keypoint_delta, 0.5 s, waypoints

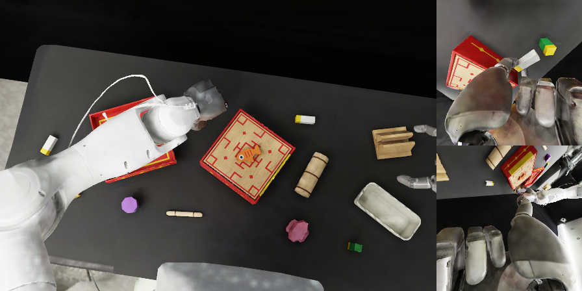R 407 792 125, -59 76 25, -40 -1 -92, 96, tips -63 -41 197, -66 -156 195, -26 -77 96, -8 -80 90, 10 -87 79. L -21 956 268, -5 99 12, 62 -7 78, 14, tips -43 84 190, -43 107 192, -25 79 99, -6 81 93, 14 87 84. Camera 1030, 0 98 19, 100 0 0

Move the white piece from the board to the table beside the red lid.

R500500500500499500500500500 L435534514490499494509498516t500500500
